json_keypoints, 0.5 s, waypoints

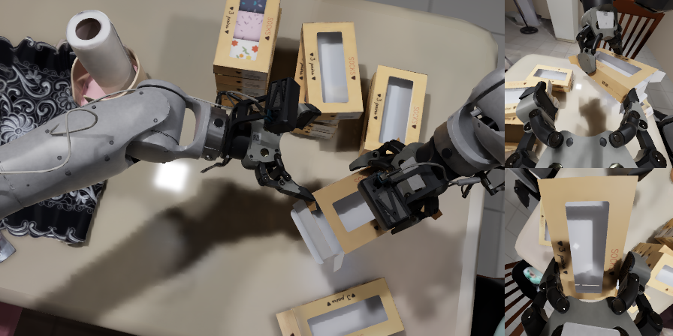R 389 -138 206, -37 43 -83, 76 65 -1, 108. L 427 -42 231, 7 -97 -24, -99 -11 13, 120. Camera 227 14 884, 24 5 -97, 22 -98 0
{"right": {"points": [432.7, -188.8, 305.3, 339.8, -179.0, 206.5, 437.3, -96.6, 205.5]}, "left": {"points": [417.7, 73.9, 259.4, 357.7, -49.8, 239.7, 495.5, -34.8, 221.9]}}

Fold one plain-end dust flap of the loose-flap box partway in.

{"right": {"points": [437.2, -192.3, 305.3, 346.4, -179.4, 206.5, 440.8, -100.5, 206.6]}, "left": {"points": [386.6, 102.5, 270.2, 324.8, -20.5, 251.5, 463.1, -7.3, 232.6]}}
